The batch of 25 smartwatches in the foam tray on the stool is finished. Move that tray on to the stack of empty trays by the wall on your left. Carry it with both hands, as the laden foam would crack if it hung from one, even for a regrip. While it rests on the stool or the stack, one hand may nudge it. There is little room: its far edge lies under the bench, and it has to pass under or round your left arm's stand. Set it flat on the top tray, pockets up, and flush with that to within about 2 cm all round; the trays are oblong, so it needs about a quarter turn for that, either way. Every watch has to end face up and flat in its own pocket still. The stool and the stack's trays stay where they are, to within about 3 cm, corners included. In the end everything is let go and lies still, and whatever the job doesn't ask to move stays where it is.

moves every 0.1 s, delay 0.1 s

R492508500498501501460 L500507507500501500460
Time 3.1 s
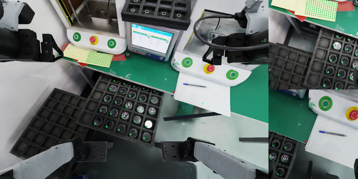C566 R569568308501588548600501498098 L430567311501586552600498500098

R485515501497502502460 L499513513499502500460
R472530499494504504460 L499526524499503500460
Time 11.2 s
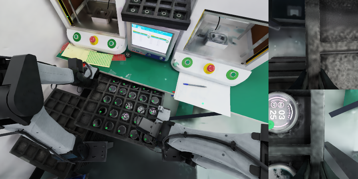C566 R533655270516592535595496468015 L438657333517592536596493472015

R499499503 L500497507503500499490
R499499503 L500498506
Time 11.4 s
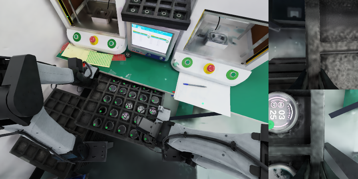C566 R534655270516592536595496468015 L438656333517591537596493471015

R498500502 L500499505
R498500501 L500499504
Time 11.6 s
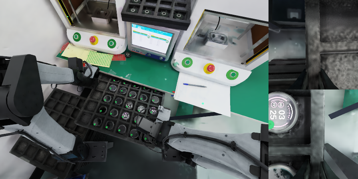C566 R534655271516592536594496467015 L439656334518591537596493471015

R498500501 L499500503
L499500502
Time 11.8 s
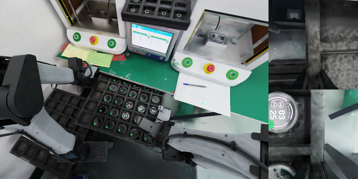C566 R534655271517592537594496467015 L439656334518591538595493471015

L499500502
L499500502
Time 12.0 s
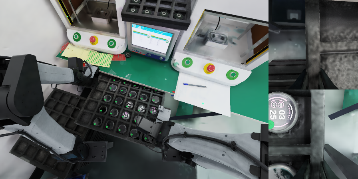C566 R534655271517591537594496467015 L439656334518591538595493471015

L499500502
R494501501499498501490 L492500499501498501490
R490501503499497501490 L484500496501497501490
R481500506499495501490 L471500491500494501490
R475500508499492501490 L460500485500492501490
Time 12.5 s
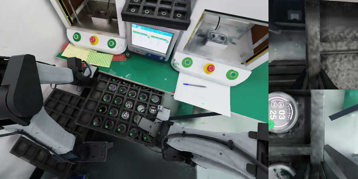C566 R532655272516591538595496469015 L436656334518591539596493472015

R480500505499493501490 L468500486500493501490
R479500504498492501490 L466500482500492501490
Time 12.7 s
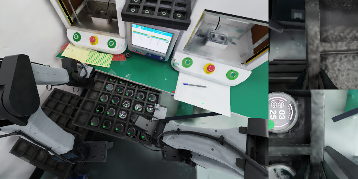C566 R528655274515591539596496472015 L430655333517590540597493476015

R478501505498492501490 L464501481499492501490
R474501507498491501490 L458501479499491501490
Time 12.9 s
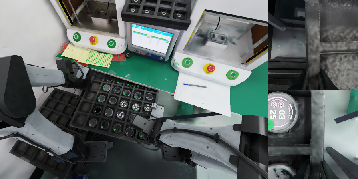C566 R525654275514591539597496475015 L426655331516590540597493479015

R471501509498490501490 L455500477499490501490
R472500509499489501490 L456499476499489501490
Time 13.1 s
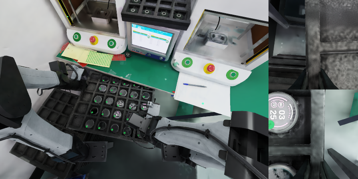C566 R521654278512591540598496479015 L419655329514590541598493483015

R473501508499489501490 L458500475499490501490
R472501509499489501490 L458501474498489501490
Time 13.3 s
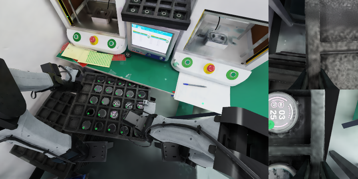C566 R516654280510590542599496484015 L412654326512590542599493488015

R471501510499489500490 L457501474498489501490
R471501511499488500490 L458501474498488501490
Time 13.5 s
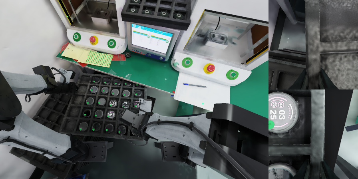C566 R512654282508590543599496489015 L405654323510590543599492493015

R470500513499488500490 L458501473498488501490
R470500515499487501490 L459502474497488501490
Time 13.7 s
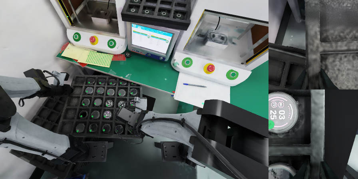C566 R507654285506590544600496494015 L399654320508589544600492498015

R470500516499487501490 L459502475497488501490
R468500518500486501490 L459502475497487501490
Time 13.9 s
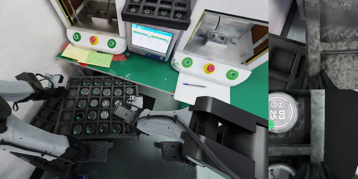C566 R503654287504589545600496500015 L392654316505589545600493504015

R467499520500485501490 L459504474496486500490
R468499520500485501490 L460506472496486500490
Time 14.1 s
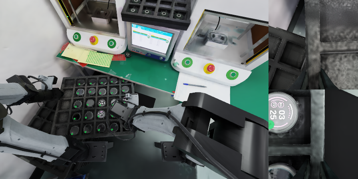C566 R498654291501589546600496506015 L386652313502589546599493509015

R467498521500484501490 L461508470495485499490
R466498522500483501490 L462511467495484499490
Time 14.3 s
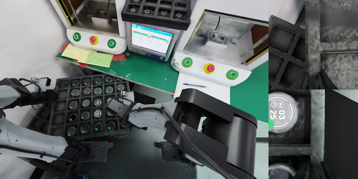C566 R493654295498588547599496512015 L379652310498589546599494515015

R466497523500482501490 L463511467495483498490
R463496524501481501490 L464511464495482498490
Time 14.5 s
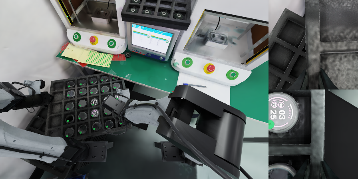C566 R486653299494588547598496520015 L372652304495589546597493524015

R462495524501480502490 L466511462495481498490
R461495524502480502490 L467511461495481498490
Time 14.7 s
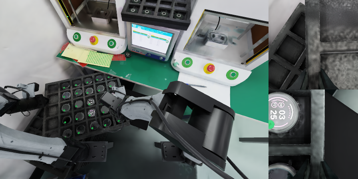C566 R482653302491588547597496526015 L368652301492588546595493529015

R460495524502479503490 L470511458495480498490
R458495525503478503490 L472511456495479498490
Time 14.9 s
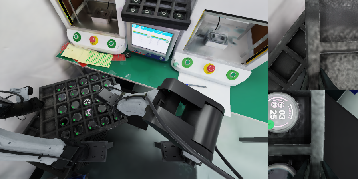C566 R477653305488588546594496533015 L363652296489588545593493536015

R458494525503477504490 L474511455496479497490
R456494523503477504490 L477511453496478497490
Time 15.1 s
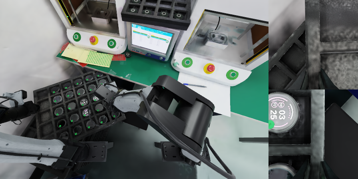C566 R471654309484588545591496541015 L359652290485588545590494544015

R456494522503476504490 L480512451496478496490
R456493521503476505490 L483512451496478496490
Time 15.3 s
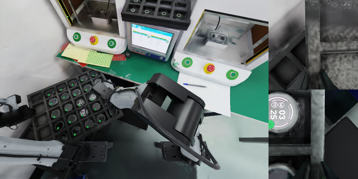C566 R466654312479587544588496548015 L355651283481588543586494551015

R455493519504476505490 L487512449496477496490
R454492517504475506490 L489512448496477496490
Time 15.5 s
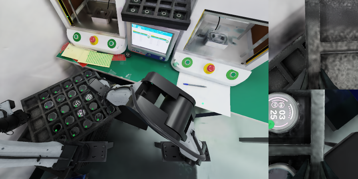C566 R460654315475587543583496555015 L352652277477588541581494558015

R454491515503475506490 L492512448496477496490
R452490513503475506490 L494512446496477495490
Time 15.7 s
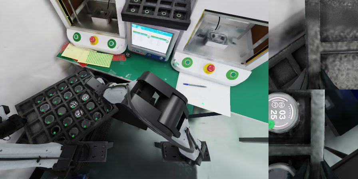C566 R454655317470586542578497562015 L349652270474588539576494565015

R450489510503475506490 L496511446497476496490
R450489508503475507490 L497510447497477496490
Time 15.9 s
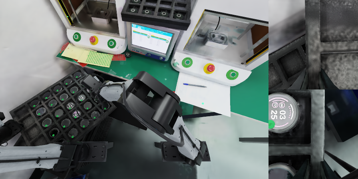C566 R447655319467586540572496569015 L348652263471589537570493571015

R449489504502476506490 L499510446497477496490
R448488501501476506490 L500509446497477496490
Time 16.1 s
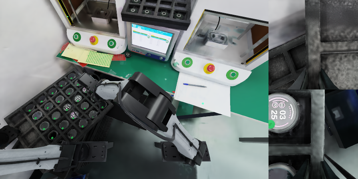C566 R441656319463585537566497575015 L346653255468589534564493577015

R448486500501476506490 L501508447498477496490
R452487497501477506490 L504509448498478496490
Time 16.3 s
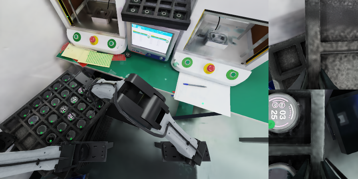C566 R434656320460585533560497580015 L345652248465589531557494582015

R456488495500479506490 L507510452498480496490
R461489494500480506490 L508510458499482495490
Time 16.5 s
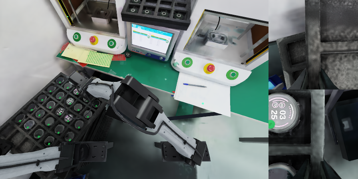C566 R428656319457585530554497584015 L345653241463589528550494586015

R466489494500482506490 L509510465499484495490
R474487496500485506490 L509510474499486495490
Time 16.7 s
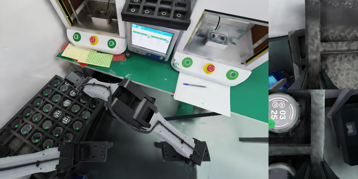C566 R423657318456585527549497587015 L345653235462589525545494589015

R478488497500487506490 L509511479499488495490
R480488497500487506490 L510512481500488495490
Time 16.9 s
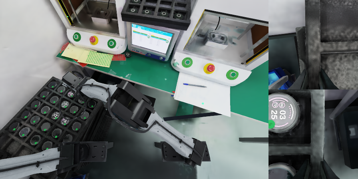C566 R421657317455586526546498589015 L345653232461589524543495590015

R480488497500487506490 L510512481500488495490
R481488497500488507490 L510512482500489496490
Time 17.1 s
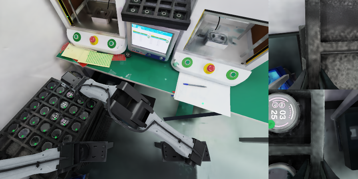C566 R420657317455586525545498589015 L345653230461589523541495591015

R482489497500488507490 L510512484500489496490
R482489497500488507490 L510513485500489495490
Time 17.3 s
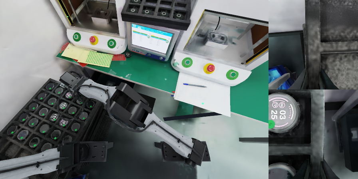C566 R419657316454586524543498590015 L345653229460589522540495592015

R482488498500488507490 L509513485500489496490
R482487499501489507490 L508512486501490496490
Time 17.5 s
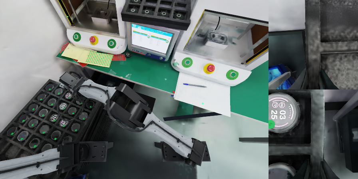C566 R417658316454586523542498591015 L345653227460589521538495592015

R485487500501490507490 L508512489501491496490
R487486501501491507490 L508512492501491496490
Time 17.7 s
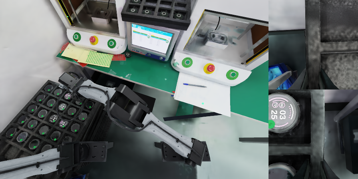C566 R417658315454586522541498591015 L346653226460589521537496593015

R488486502501491507490 L508512494501492496490
R488486502501491507490 L508512494501492496490
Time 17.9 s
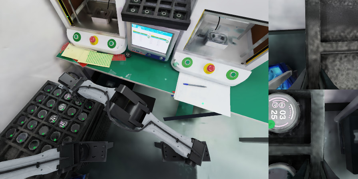C566 R417658315454586522541498591015 L346653226460589520537495593015

R488486502501491507490 L507512494501492496490
R488486500501491506490 L507511495501492496490
R488486500501492506490 L505509496501493496490
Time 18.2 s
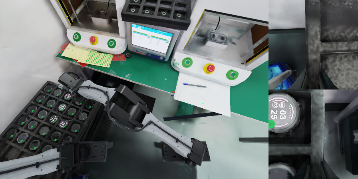C566 R416658316454586522539498592015 L347655225460590520536495593015

R489486499500493506490 L503505498501494497490
R489487497499494506490 L502503498500495498490
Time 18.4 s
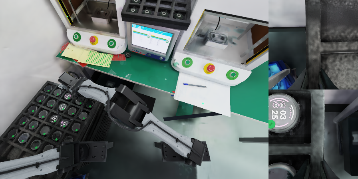C566 R416658317453585523538497592015 L347655225461590521535494594015

R490488496499494506490 L501502498500496498490
R490489496499494506490 L501502497500496498490
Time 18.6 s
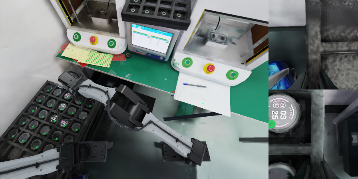C566 R416658317453585523538496592015 L347655225461590521534493594015

R490489495498494506490 L501502497500496498490
R491490495498495505490 L501502497500496499490
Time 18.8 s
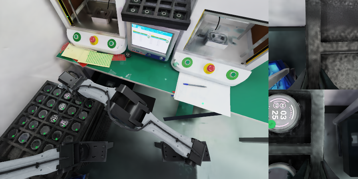C566 R416657317452585523538496592015 L347656225461590521534493594015

R491490495498495505490 L501502497500496499490
R491490495498495505490 L501502497500496499490
R491498495498494504490 L501510496499496498490
R492506496497494503490 L500518495499495497490
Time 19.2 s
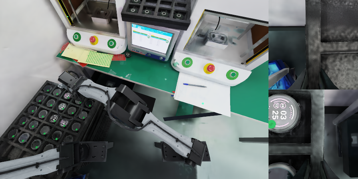C566 R416657317452585523538496593015 L348656225462590521534493594015

R492514496497494502490 L500524495499495497490
R494519494496494502490 L499526494498495497490
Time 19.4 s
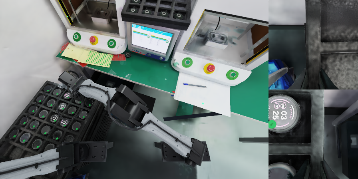C566 R415659318451584523536495593015 L348660225463591521532492594015

R496521493495495501490 L499524494498496498490
R497520493495495501490 L498522495498496499490
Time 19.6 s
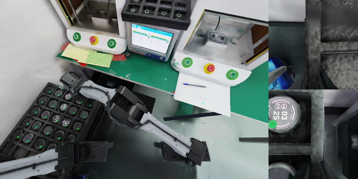C566 R415663318452585522535495594015 L349664224465592519531492595015

R496514493496496502490 L496514495498497501490
R497511493496496502490 L495511496499497501490
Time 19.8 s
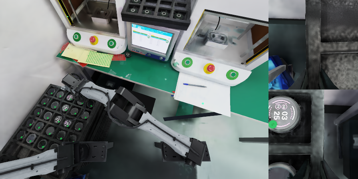C566 R415666318452585521535496594015 L349668224466592519530492595015

R496509494496496502490 L495509497499497502490
R496510494496496503490 L494509497499497502490
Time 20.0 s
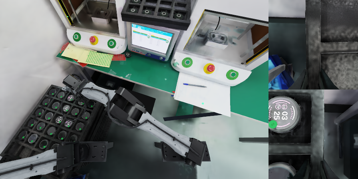C566 R415667318453585521534496594015 L349669224467592519530492595015

R496510493496496503490 L494509497499497502490
R498509492496497502490 L494508496499498502490
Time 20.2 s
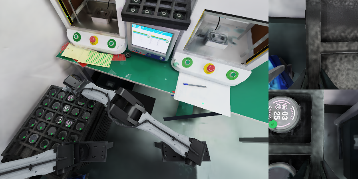C566 R414668318452585522534495594015 L349670224466592519530491595015

R498512492496497502490 L494510496498498502490
R499515492495497502490 L495513497498498502490
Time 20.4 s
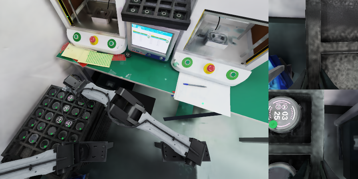C566 R414668318451585522534495594015 L349670224466592519530491595015

R499517492495497501490 L495514497498498502490
R500517492495497501490 L495514497498498502490
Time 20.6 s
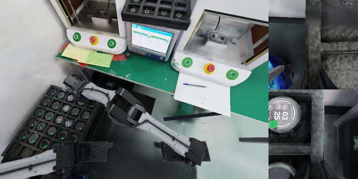C566 R414668318451584522534495594015 L349670224466592519530491595015

R500516492495497501490 L495513497498498502490
R500516491495497501490 L495513497498498502490
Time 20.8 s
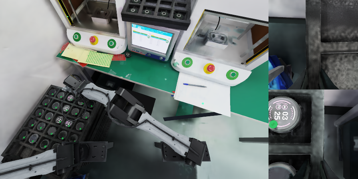C566 R414668318451584522533495594015 L349671224466592519529491595015

R500516491495497501490 L495513497498498502490
R500516492495497501490 L495513497498498502490
R501515492495498501490 L495512497
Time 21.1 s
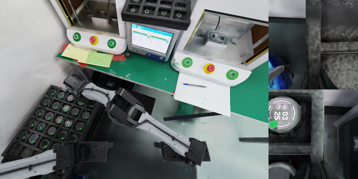C566 R414668318451584522533495594015 L349671224466592519529491595015

R501515492495498500490 L495512497
R502515491496498500490 L495512497
